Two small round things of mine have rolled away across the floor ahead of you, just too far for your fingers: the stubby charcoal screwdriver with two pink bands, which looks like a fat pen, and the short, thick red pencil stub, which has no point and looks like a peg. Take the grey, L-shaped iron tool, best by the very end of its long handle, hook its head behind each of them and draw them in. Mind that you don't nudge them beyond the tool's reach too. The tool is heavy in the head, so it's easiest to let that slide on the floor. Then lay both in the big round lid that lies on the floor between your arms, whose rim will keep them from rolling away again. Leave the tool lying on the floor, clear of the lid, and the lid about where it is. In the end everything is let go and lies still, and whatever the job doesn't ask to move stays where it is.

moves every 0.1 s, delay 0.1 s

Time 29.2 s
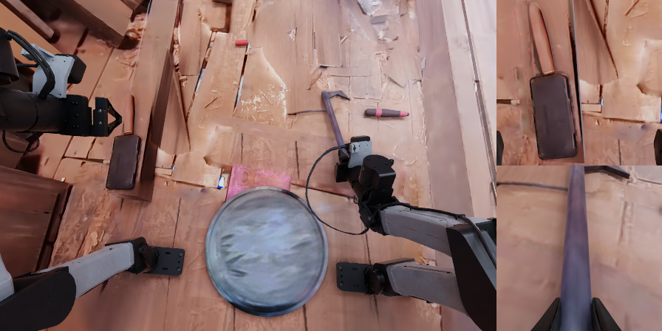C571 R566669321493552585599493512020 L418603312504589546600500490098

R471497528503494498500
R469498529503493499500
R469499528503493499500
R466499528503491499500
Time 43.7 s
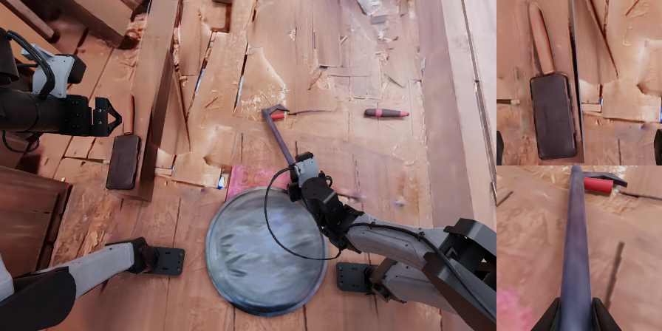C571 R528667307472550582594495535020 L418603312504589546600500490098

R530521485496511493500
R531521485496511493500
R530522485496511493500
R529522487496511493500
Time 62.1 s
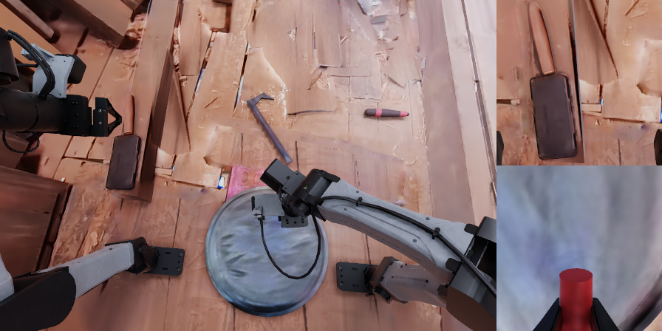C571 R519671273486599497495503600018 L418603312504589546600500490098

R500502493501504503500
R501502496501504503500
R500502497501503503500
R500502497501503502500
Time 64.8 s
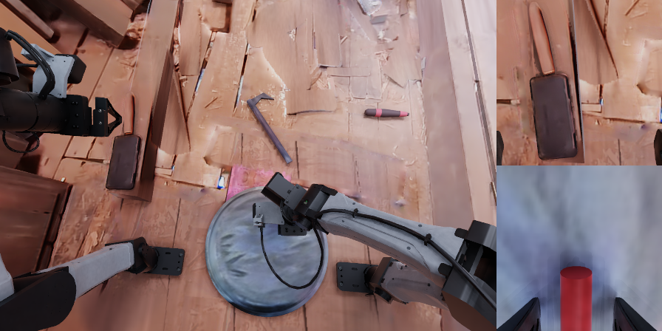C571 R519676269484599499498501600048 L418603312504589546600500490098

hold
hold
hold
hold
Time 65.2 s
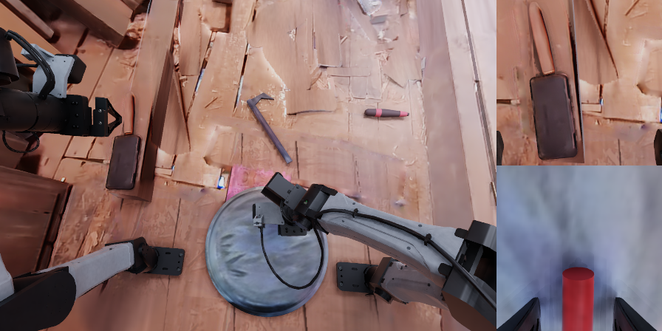C571 R519676269483599498497501600048 L418603312504589546600500490098

R502481504
R505461507501501499500
R511455520503501501500
R515456531506501504500
R524472535506501502500
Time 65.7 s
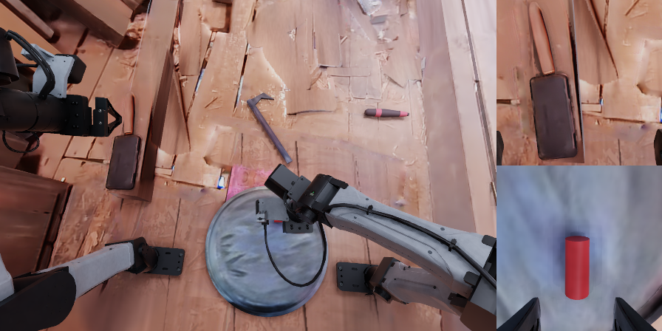C571 R523667271487599496499504600048 L418603312504589546600500490098

R528483533505499500500
R529489533505498500500
R530490533505498499505
R531490533505498499505
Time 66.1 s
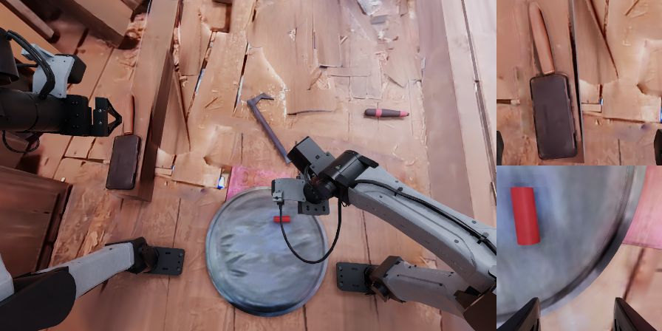C571 R532662281487599498503502600049 L418603312504589546600500490098

R531491533505497498500
R521494523504497498500
R522497523503497497500
R527498525503498496500
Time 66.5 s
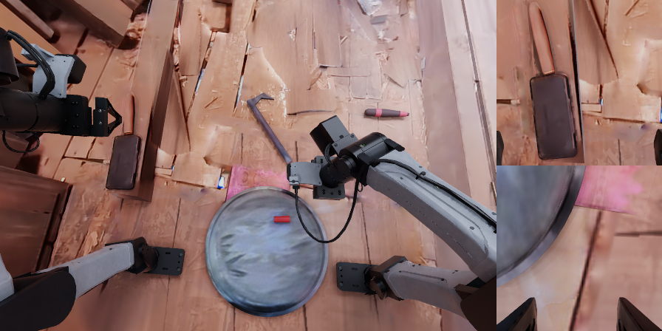C571 R541659290486599502503498600053 L418603312504589546600500490098

R533497532503499496500
R524497523503498496500
R524498523503498496500
R528498525502499496500
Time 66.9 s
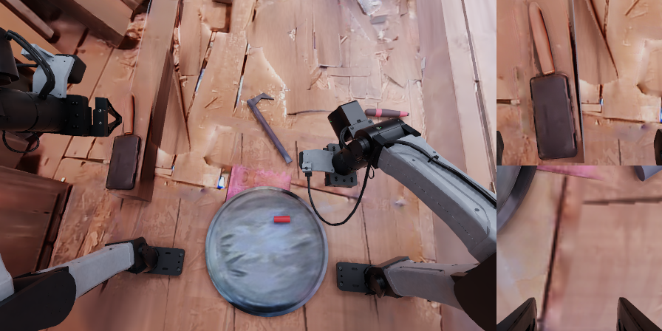C571 R549658298488599504504496600053 L418603312504589546600500490098

R534497531502500496500
R525498522502499496500
R525499522502498496505
R528500525502499496505
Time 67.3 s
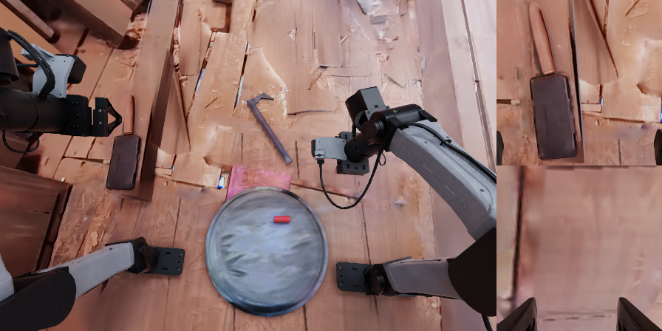C571 R557657306489599506505494600054 L418603312504589546600500490098

R535500531502500496500
R526501521501499496500
R525502521501499496500
R528502524501499496500
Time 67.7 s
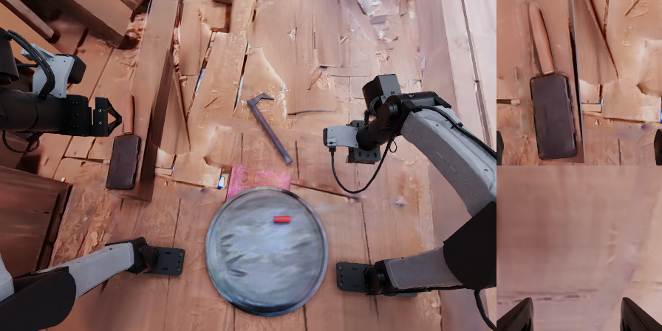C571 R566657314490599508505493600057 L418603312504589546600500490098

R535503530502501496500
R527503520501500496500
R526504520501500496500
R528504524501500496500
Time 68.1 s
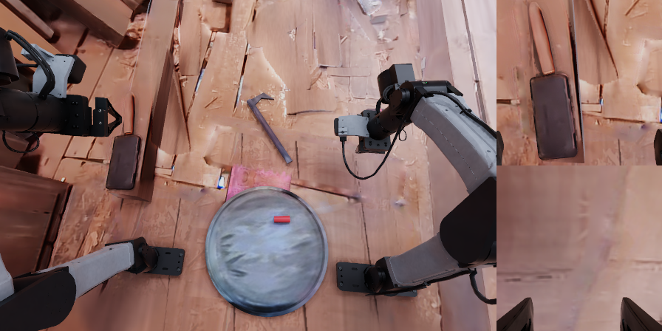C571 R574658322492599510506491599057 L418603312504589546600500490098

R535505529501501495500
R527505520500500496500
R527504520500500496500
R529504523501500496500
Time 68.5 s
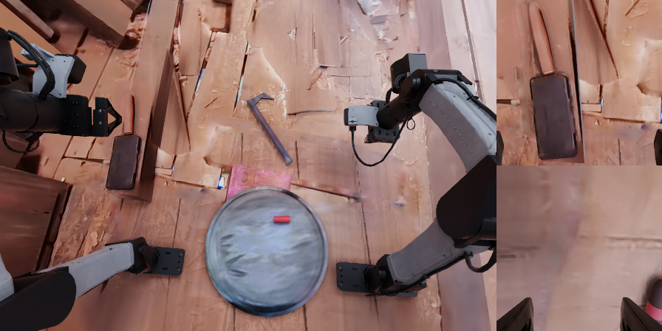C571 R582659330494599511507489599057 L418603312504589546600500490098

R536505529501501495500
R528506519500501496500
R527506519500500496500
R529505522500500496500
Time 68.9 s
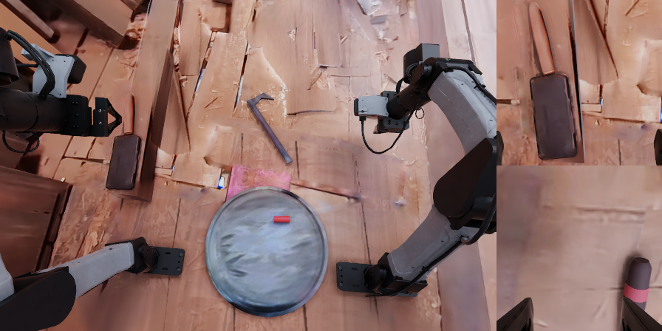C571 R590659338495599513508487599057 L418603312504589546600500490098

R534506526501501496500
R528507518500501496500
R524507515499501496500
R520505514499500496500
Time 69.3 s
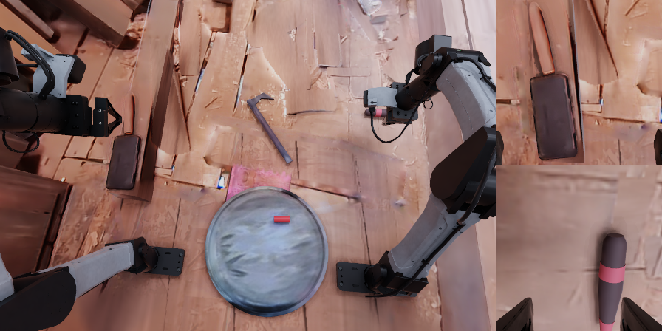C571 R599660345497599515509485599057 L418603312504589546600500490098

R521505515500501497500
R520506511499501497500
R517506508499501497500
R514506507499501497500
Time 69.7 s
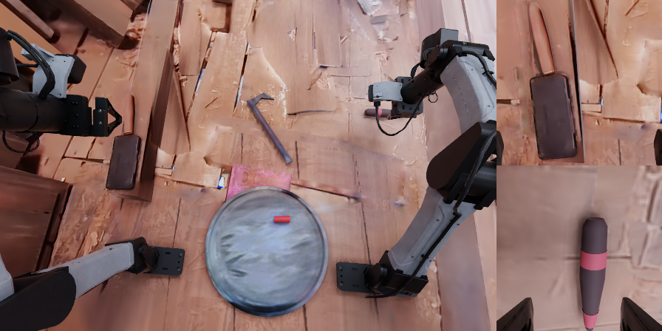C571 R603660350498599516509484598057 L418603312504589546600500490098

R513506506499501497500
R513506505499501497500
R514507505498501497500
R514507505498501497500
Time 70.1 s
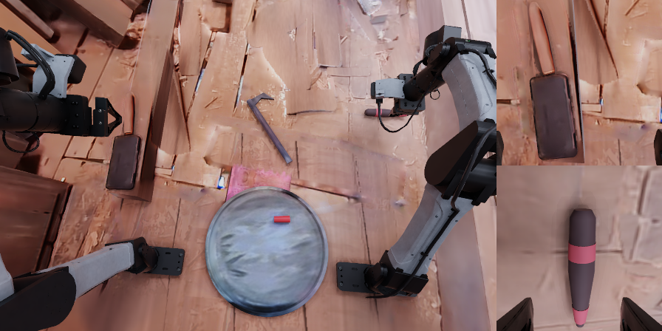C571 R605660352499599517508483598057 L418603312504589546600500490098

R512507503499501498500
R509506500498501498500
R507505499
R506506500
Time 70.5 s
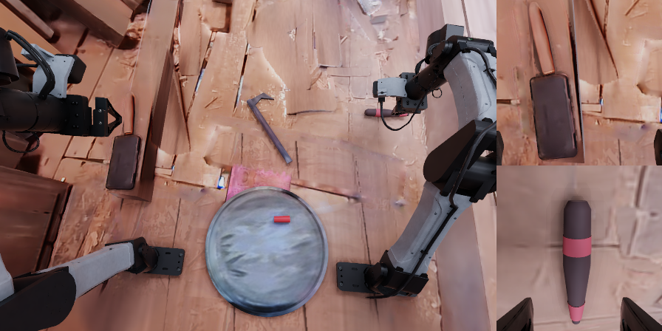C571 R607661353499599517508483598057 L418603312504589546600500490098

R506506500
R506507499
R505506499
R504503499
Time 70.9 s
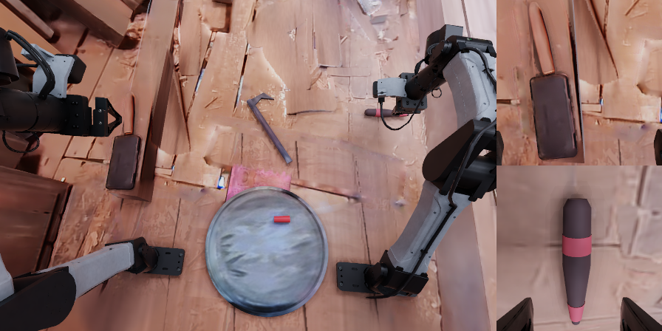C571 R608662353500599516508484598057 L418603312504589546600500490098

R503501500
hold
hold
hold
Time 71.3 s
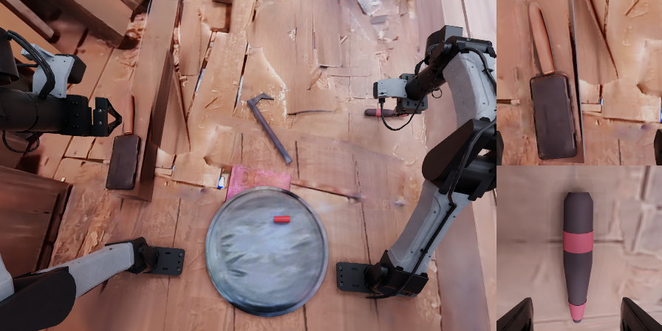C571 R609662353501599515509485598057 L418603312504589546600500490098

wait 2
R500510501
R501521503500501500500
R501529502
R500533498497501501500
R500530496497501501500
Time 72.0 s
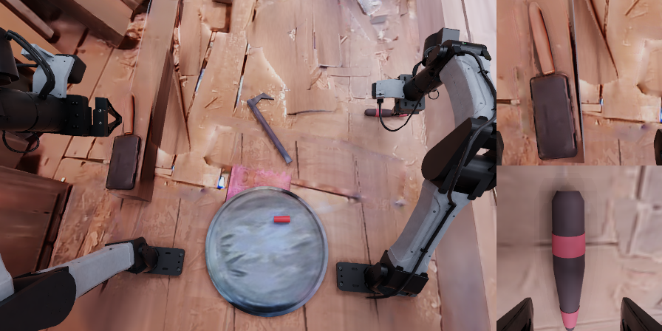C571 R609666355502599517509483598057 L418603312504589546600500490098

R500520496
R499517496
R500516497
R499517497
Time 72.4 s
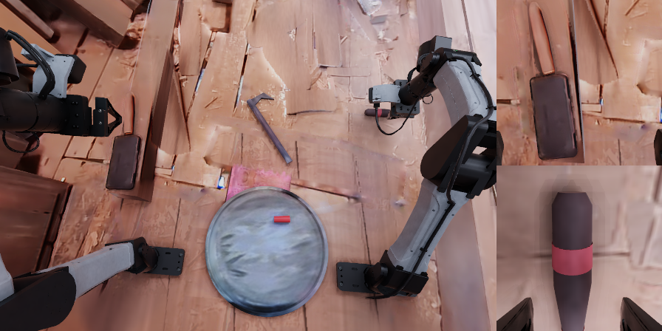C571 R609671355502599517509483598057 L418603312504589546600500490098

R499518497
R499518497
R499518496
R499517496
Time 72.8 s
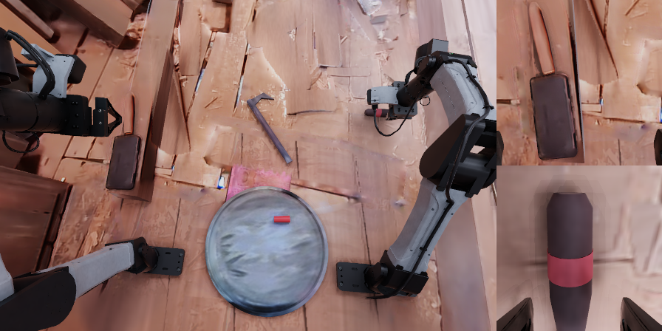C571 R610674356502599517509483598057 L418603312504589546600500490098

R499513495
R499511495
R499509495
R499509496
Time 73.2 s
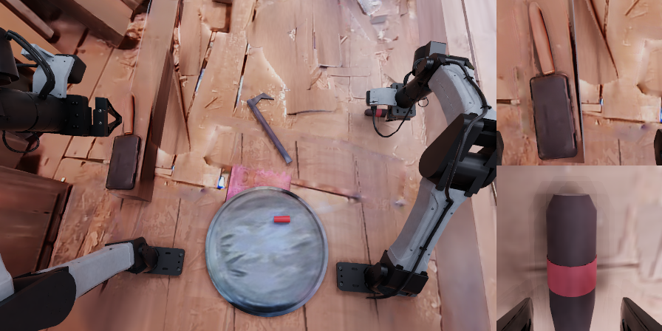C571 R610675356502599516509484598057 L418603312504589546600500490098

R499509496
R499509496
R499507496
R499504498
hold
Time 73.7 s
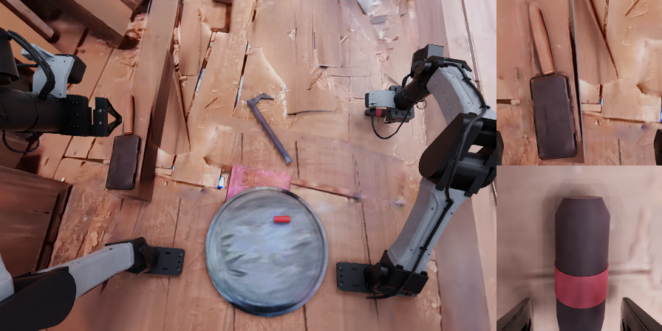C571 R610677355501599515509485598057 L418603312504589546600500490098

R500501500500501500494
R500501499500501500494
R500500499500501500488
R500499500500501500488
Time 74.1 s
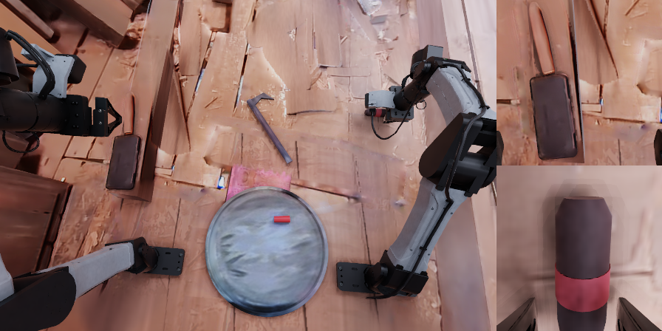C571 R610678355501599515509485598050 L418603312504589546600500490098

R499499500500500500488
R500499500500500500488
R500499500500500500488
R500499500500500500488
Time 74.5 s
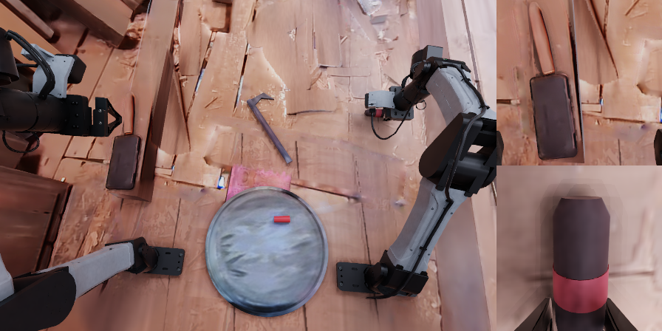C571 R610678355501599515510485598031 L418603312504589546600500490098

R500499500500500500488
R500499500500500500488
R500499500500500500494
R500499500500500500494
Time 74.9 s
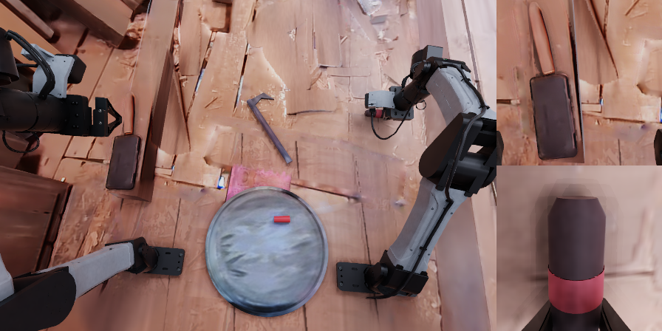C571 R610678355501599515510485598027 L418603312504589546600500490098

R500499500500500500494
R500499500500500500504
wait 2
R495481496
R491464492
R484452485
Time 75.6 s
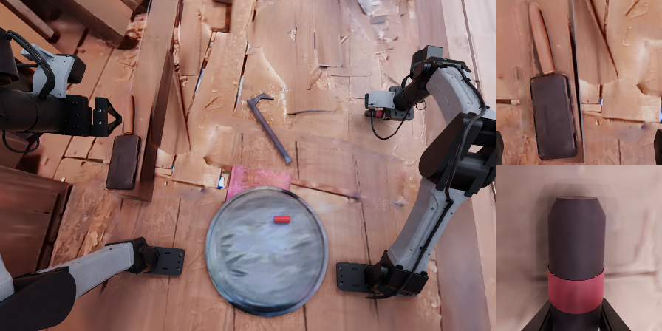C571 R609678353501599512511488599027 L418603312504589546600500490098

R480442486505500499500
R473444482506499498500
R467456478505499499500
R470471479503499499500
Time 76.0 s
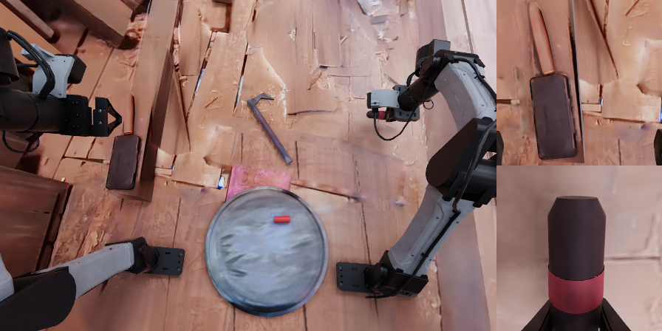C571 R604666346501599511511489599027 L418603312504589546600500490098

R471481477
R470485476503500499500
R468484473503500499500
R466482474504500499500
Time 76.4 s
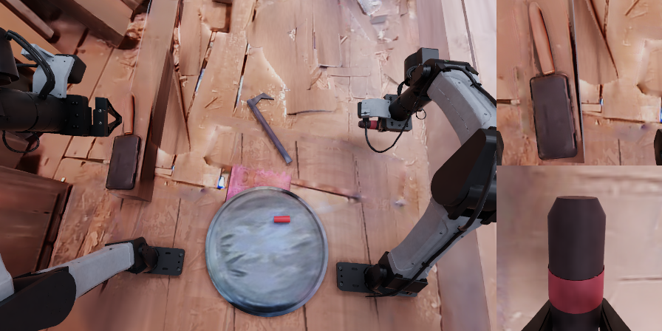C571 R595665336500600507511493599027 L418603312504589546600500490098

R467483473504500499500
R467485473504500500500
R477486483504500500500
R477487483504501500500
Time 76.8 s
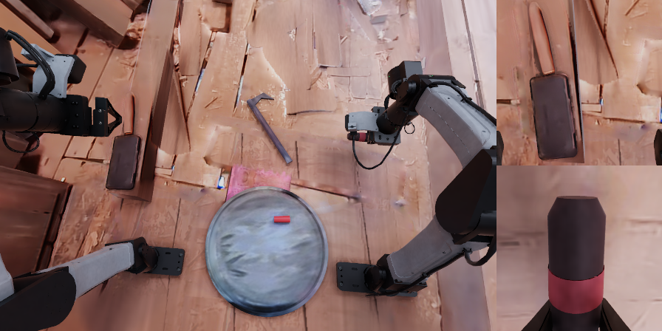C571 R585663326501600506510494599027 L418603312504589546600500490098

R474489479504501500500
R468489473503500500500
R477488484504500500500
R478489484504500500500
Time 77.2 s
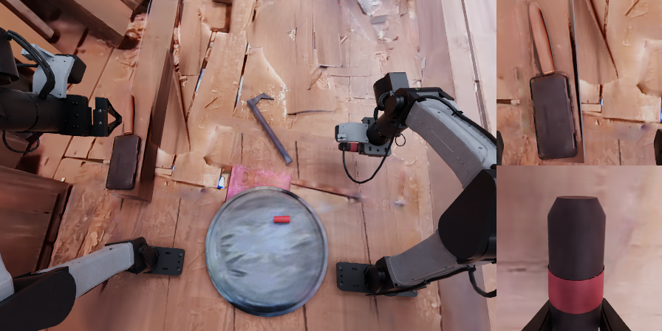C571 R577663317501600505510495599027 L418603312504589546600500490098

R475491479503501500500
R468491472
R476489482504500500500
R478490482504501500500
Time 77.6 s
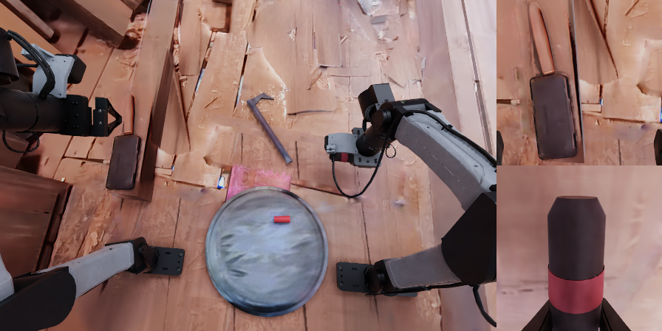C571 R569663309501600504509496599027 L418603312504589546600500490098

R475492478503501501500
R469493471
R477492481503501501500
R478493481503502501500
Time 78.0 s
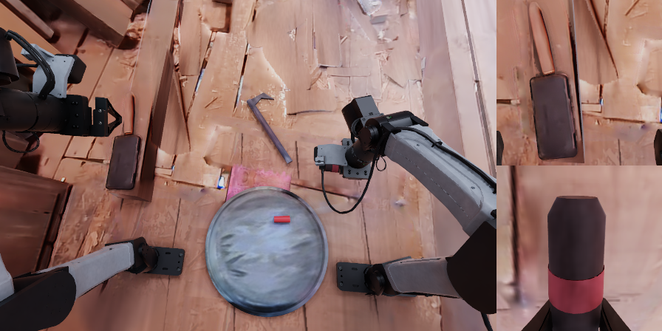C571 R562662302502600503509496600027 L418603312504589546600500490098

R476494476
R469494469501501501500
R478493479502502502500
R479494479501502502500
